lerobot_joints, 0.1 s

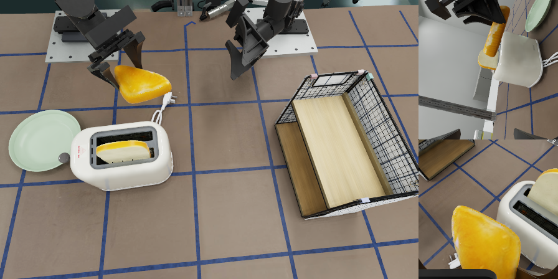R joints 26 101 91 -39 -15 -14, 388 -146 211, 46 51 -73, 72 -69 -3, 66. L joints -33 88 28 59 17 74, 360 133 205, 65 -76 -1, -23 -18 -96, 74. Camera 778 -5 702, -41 8 -91, 6 100 6
{"right_j1.pos": 26.1, "right_j2.pos": 101.1, "right_j3.pos": 91.1, "right_j4.pos": -38.9, "right_j5.pos": -15.0, "right_j6.pos": -13.7, "right_grip.pos": 89, "left_j1.pos": -32.7, "left_j2.pos": 87.7, "left_j3.pos": 28.2, "left_j4.pos": 58.6, "left_j5.pos": 17.0, "left_j6.pos": 73.7, "left_grip.pos": 100}

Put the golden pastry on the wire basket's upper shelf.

{"right_j1.pos": 27.8, "right_j2.pos": 110.8, "right_j3.pos": 105.6, "right_j4.pos": -45.8, "right_j5.pos": -23.2, "right_j6.pos": -24.2, "right_grip.pos": 84, "left_j1.pos": -32.0, "left_j2.pos": 91.5, "left_j3.pos": 33.5, "left_j4.pos": 59.0, "left_j5.pos": 24.9, "left_j6.pos": 81.8, "left_grip.pos": 100}
